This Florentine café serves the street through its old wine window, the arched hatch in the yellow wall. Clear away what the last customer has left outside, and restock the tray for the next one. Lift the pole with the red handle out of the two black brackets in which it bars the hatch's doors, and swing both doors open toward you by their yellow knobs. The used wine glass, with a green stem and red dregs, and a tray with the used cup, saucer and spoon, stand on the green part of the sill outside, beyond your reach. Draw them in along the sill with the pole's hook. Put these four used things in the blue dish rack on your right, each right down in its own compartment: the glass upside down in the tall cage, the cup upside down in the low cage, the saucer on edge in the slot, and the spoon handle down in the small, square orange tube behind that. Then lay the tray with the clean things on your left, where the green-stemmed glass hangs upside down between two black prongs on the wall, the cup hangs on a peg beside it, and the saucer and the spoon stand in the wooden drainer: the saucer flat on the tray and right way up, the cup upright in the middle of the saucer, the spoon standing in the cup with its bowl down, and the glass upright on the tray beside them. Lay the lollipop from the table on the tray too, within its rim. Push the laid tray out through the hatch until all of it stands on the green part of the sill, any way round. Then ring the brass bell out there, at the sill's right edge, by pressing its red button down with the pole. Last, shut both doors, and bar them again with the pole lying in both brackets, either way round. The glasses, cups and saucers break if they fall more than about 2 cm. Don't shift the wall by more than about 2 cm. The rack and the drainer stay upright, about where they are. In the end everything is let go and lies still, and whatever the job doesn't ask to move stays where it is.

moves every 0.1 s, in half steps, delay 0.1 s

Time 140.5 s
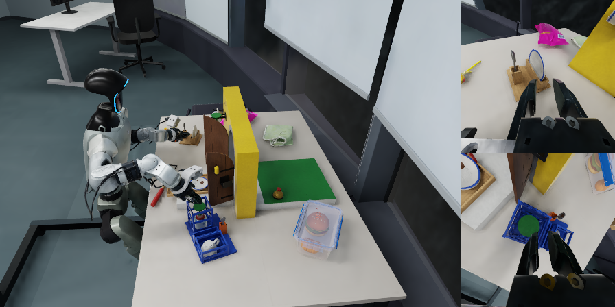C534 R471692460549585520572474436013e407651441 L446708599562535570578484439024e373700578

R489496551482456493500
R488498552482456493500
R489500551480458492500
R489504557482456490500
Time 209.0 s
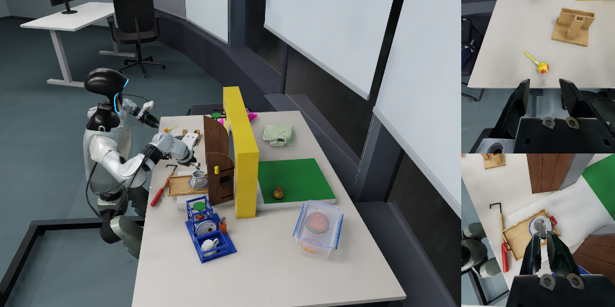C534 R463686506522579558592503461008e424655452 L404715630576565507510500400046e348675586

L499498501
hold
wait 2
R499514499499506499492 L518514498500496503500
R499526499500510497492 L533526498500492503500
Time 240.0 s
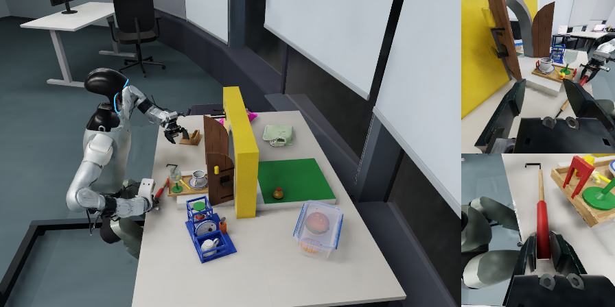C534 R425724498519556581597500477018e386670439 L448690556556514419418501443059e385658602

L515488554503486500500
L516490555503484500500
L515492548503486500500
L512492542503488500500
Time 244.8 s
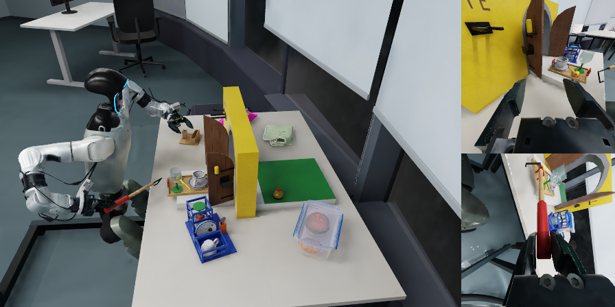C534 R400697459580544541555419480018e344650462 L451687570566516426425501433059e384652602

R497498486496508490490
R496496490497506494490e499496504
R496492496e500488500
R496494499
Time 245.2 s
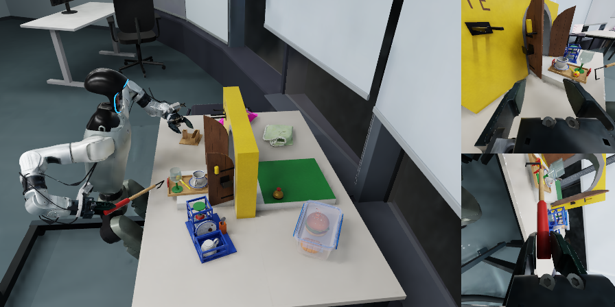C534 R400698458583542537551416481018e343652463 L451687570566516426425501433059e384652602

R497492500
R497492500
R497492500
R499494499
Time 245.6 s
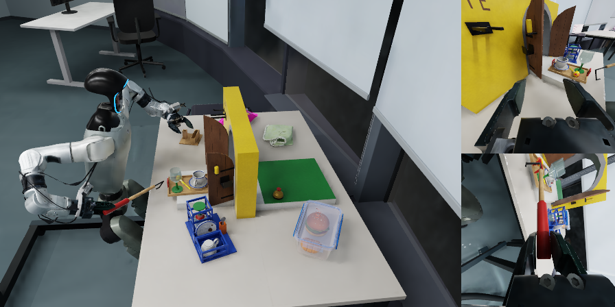C534 R400697458583543537552417481018e343651463 L451687570566516426425501433059e384652602

R501494499
R501496499
hold
hold
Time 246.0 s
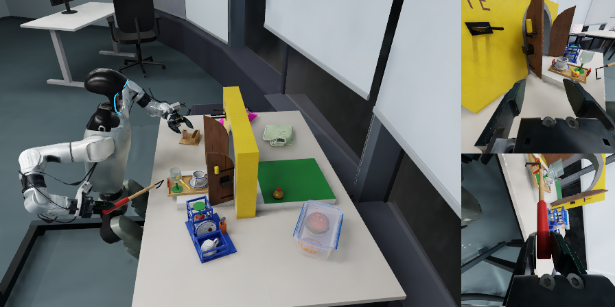C534 R400697458583542537551416480018e343651463 L451687570566516426425501433059e384652602

hold
hold
R510504507501502499490
R519506515501504496490
R524510515501506496490
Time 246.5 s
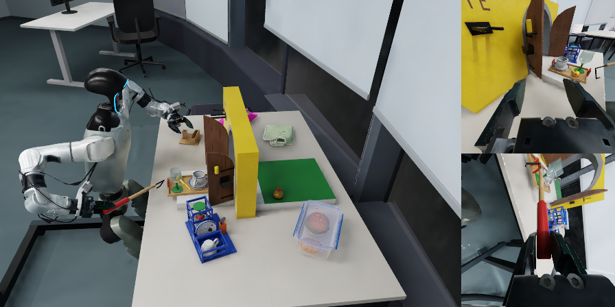C534 R401697458584541536550416479018e343651463 L451687570566516426425501433059e384652602

R527510512503506494490
R531510508503506494490
R534510505501508493490
R542512505500510492490
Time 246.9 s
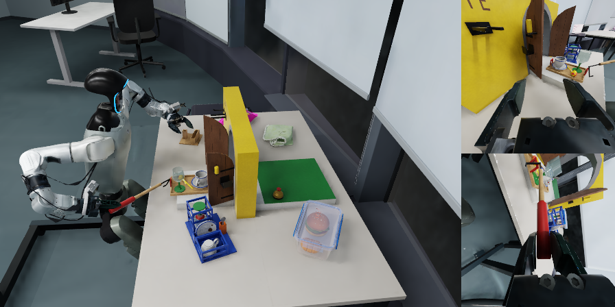C534 R406698460586537534546415476018e343654464 L451687570566516426425501433059e384652602

R547516507501510490490
R551516508501510490490
R551516511503510491490
R551514511501510493490
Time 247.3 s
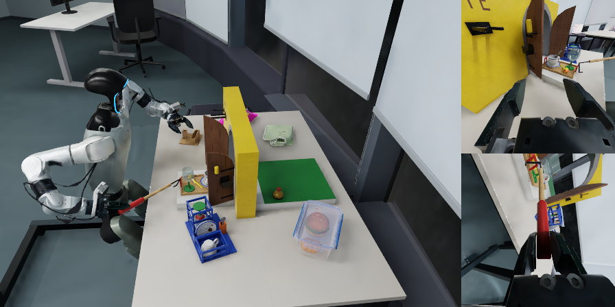C534 R414700461590532529540412473018e343659464 L451687570566516426425501433059e384652602

R552514509503506494490
R551512508503504494490
R545510508
R534508508
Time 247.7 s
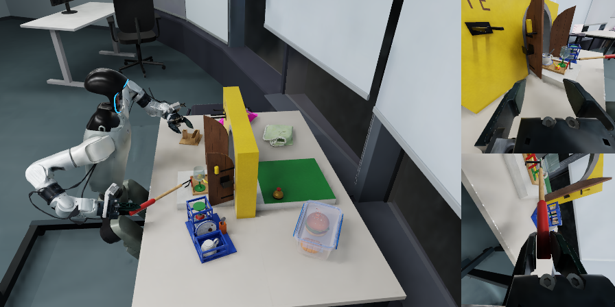C534 R422703462593528525535411471018e345665463 L451687570566516426425501433059e384652602

R528506508501498499490
R526504508
R523502508501498496490
R520502508
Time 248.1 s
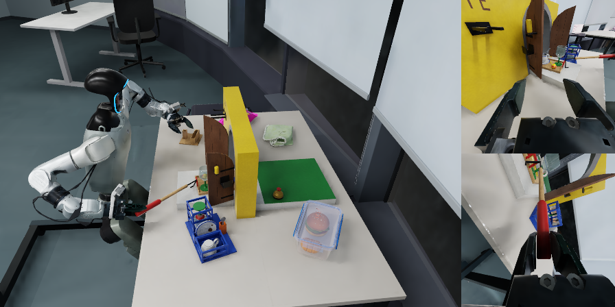C534 R426704462593528525535411470018e346669461 L451687570566516426425501433059e384652602

R518502510
R520502508
R520502508
R517500508
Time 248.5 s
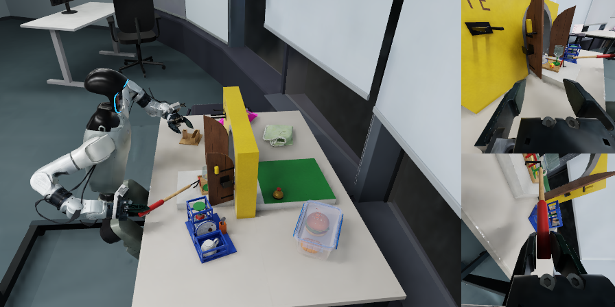C534 R428704462593527524534411469018e347670461 L451687570566516426425501433059e384652602

R510498510
R507496513501496496490
R506496511501494496490
R506496511501494496490
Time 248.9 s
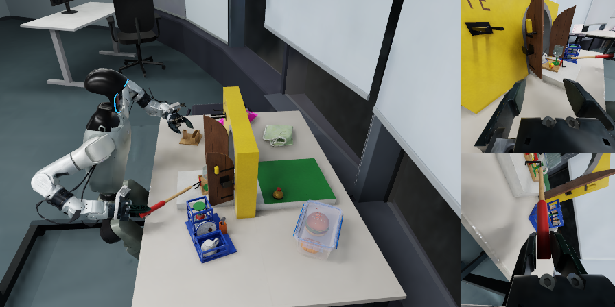C534 R429705462593527524534411469018e348671460 L451687570566516426425501433059e384652602

R506496511
R504496510
R503496508
R503498506
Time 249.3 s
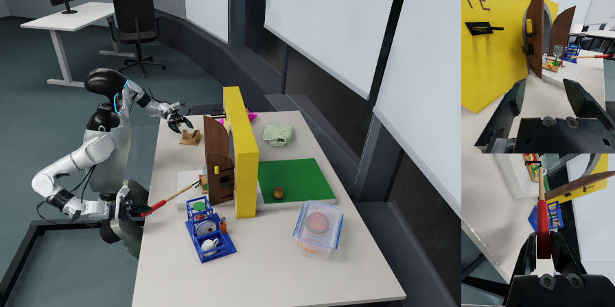C534 R430704463593526526533411469018e348672460 L451687570566516426425501433059e384652602

R501498504
hold
hold
hold
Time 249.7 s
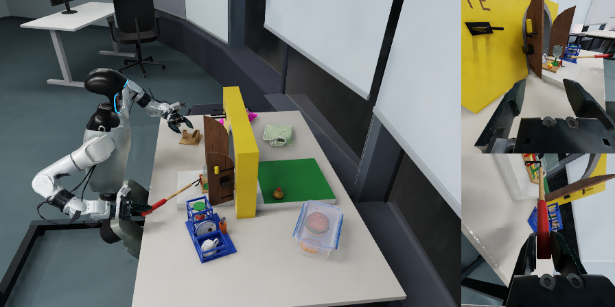C534 R430704463593525526533411469018e348672460 L451687570566516426425501433059e384652602

R489500503
R477500509
R483502517
R495502526
R510502521
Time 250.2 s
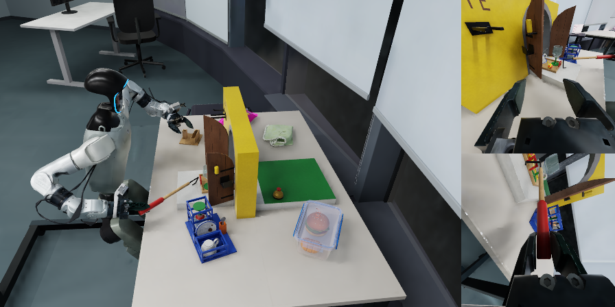C534 R427704466593525527533411469018e347671462 L451687570566516426425501433059e384652602

R517504511
R524504507499504501490
R526504505
R534504505499506501490
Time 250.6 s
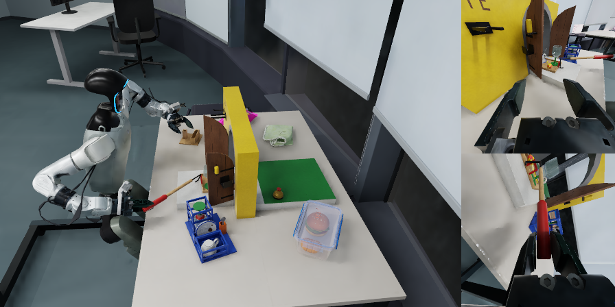C534 R431704469593524527532410470018e348674462 L451687570566516426425501433059e384652602

R541506507499506501490
R548506508499508501490
R550506509499508501490
R551506511500508503490
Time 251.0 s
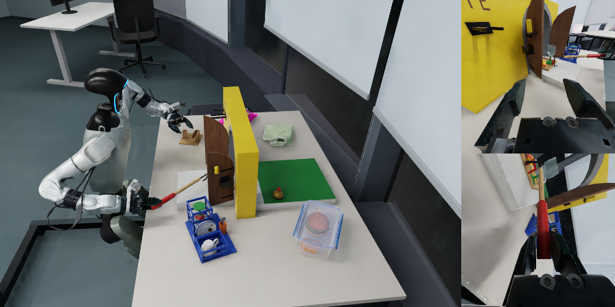C534 R439704471594523525531410470018e352681462 L451687570566516426425501433059e384652602

R551508514500508503490
R547508518500512503490
R541508518500512503490
R530506515500510503490
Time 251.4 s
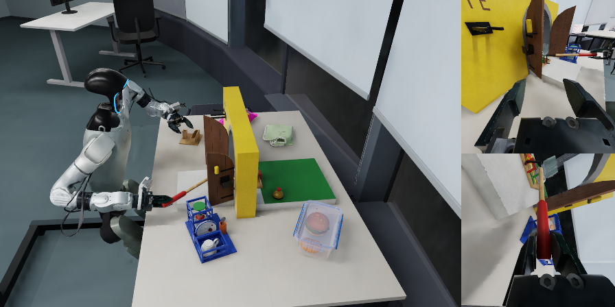C534 R448704474595523521529410467018e358688464 L451687570566516426425501433059e384652602

R524504513499508504490
R521502513500508503490
R521502513499508501490
R517502511
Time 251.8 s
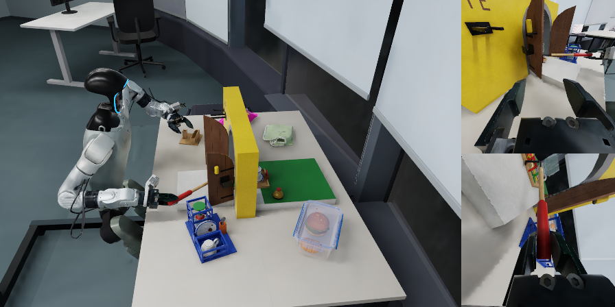C534 R452705476596524517529410466018e361692466 L451687570566516426425501433059e384652602

R511502508
R511500508
R513498510501504501490
R516498510
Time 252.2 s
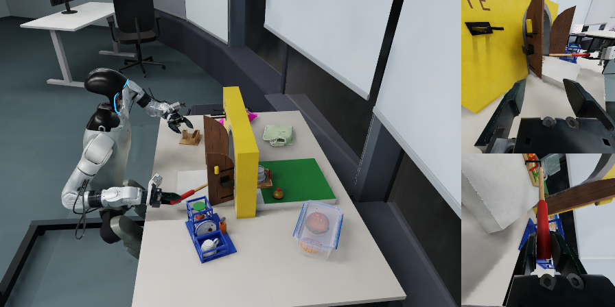C534 R454705478596525516529410466018e363695468 L451687570566516426425501433059e384652602

R514498508500506500490
R509498506
R504500504
R503498503
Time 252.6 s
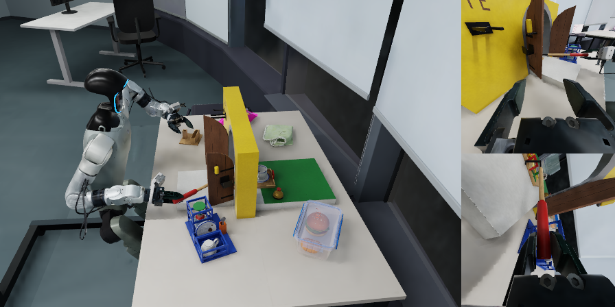C534 R455705478596525513528410466018e365696469 L451687570566516426425501433059e384652602

R503498503
R503498503
R503498503
R503498503
hold
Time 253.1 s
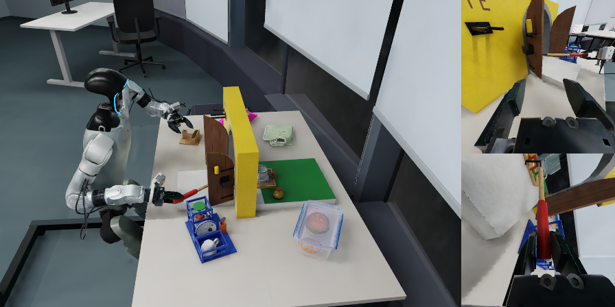C534 R455705478596525513528410466018e365696470 L451687570566516426425501433059e384652602

hold
hold
hold
R506496503
R511494506499500501490
